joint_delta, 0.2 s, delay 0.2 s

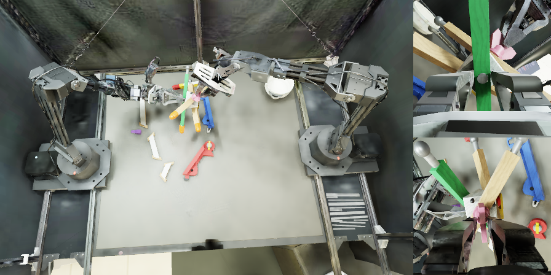R joints -24 9 1 9 51 80, 179 9 207, 6 50 -86, -28 -82 -50, 12. L joints 52 20 43 65 -81 -75, 190 71 155, -19 -98 5, -59 16 79, 20. Camera -283 1 1022, 34 -1 -94, -5 -100 -1

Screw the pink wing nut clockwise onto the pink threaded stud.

R498498499501503498518 L503499500503502498480
